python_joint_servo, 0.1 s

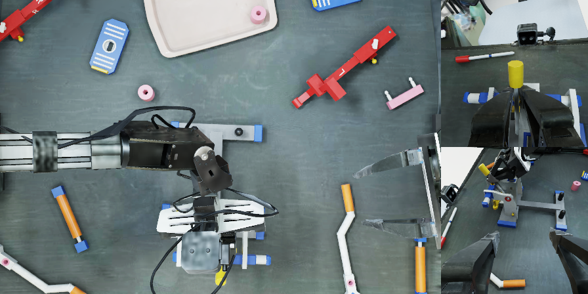R joints 7 -58 74 14 5 -13, -45 -209 185, -16 91 -39, 99 17 -1, 58. L joints 3 26 4 -62 68 120, -149 -8 117, -81 -15 -56, -9 99 -13, 3. Camera 3 6 871, 3 -2 -100, 0 -100 2
right.servo_j([0.124, -1.010, 1.299, 0.236, 0.095, -0.227])
right.gripper.move(0.058)
left.servo_j([0.060, 0.457, 0.063, -1.082, 1.179, 2.101])
left.gripper.move(0.003)

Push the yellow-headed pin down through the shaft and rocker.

right.gripper.move(0.059)
left.servo_j([0.051, 0.505, 0.081, -1.061, 1.151, 2.126])
left.gripper.move(0.002)
